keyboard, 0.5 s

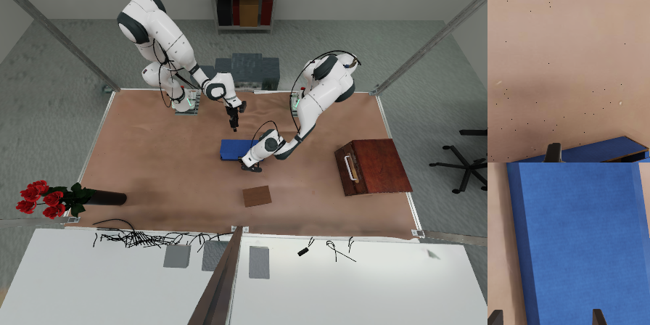R -66 901 551, 16 85 -51, -16 -49 -86, 70. L -22 934 299, -42 91 1, -91 -42 3, 0. Camera 1063, -1 95 31, 100 1 0

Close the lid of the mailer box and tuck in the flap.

R> d2 f5 w1 x1 L> f1 s2 k2
